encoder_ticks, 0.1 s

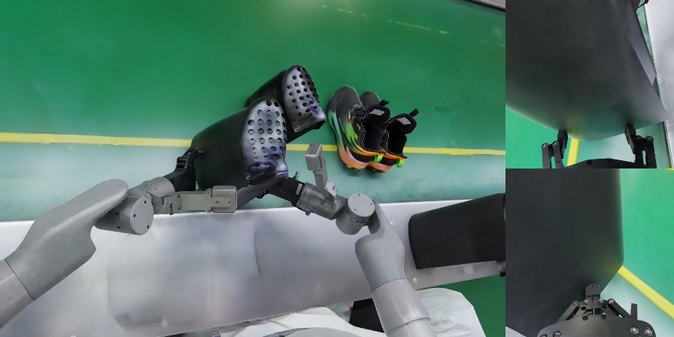R joints -7 65 -13 -81 53 -2 54, 423 -310 60, 51 76 -39, 79 -60 -13, 0. L joints -32 10 62 -91 5 27 -23, 416 -206 64, 40 -79 -46, -87 -16 -47, 70. Camera 157 203 926, 26 -51 -82, -16 -86 49
1972,2785,1902,1123,2650,2022,2665,0,1686,2162,2759,1013,2107,2353,1790,70

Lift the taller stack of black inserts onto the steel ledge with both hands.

1909,2807,1928,1093,2674,1996,2655,0,1691,2150,2770,996,2109,2361,1792,70
